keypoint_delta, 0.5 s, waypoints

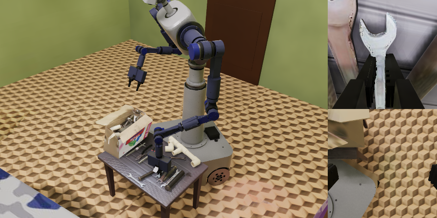R -233 1118 1926, -30 89 -34, -74 0 68, 82. L -27 1395 1311, 1 100 2, -85 0 52, 7. Base. Head 0 75. Camera 1408, 0 56 83, 100 0 0

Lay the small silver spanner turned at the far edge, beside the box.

R500500500 L496484501506499496493500504 B500500500 E500499
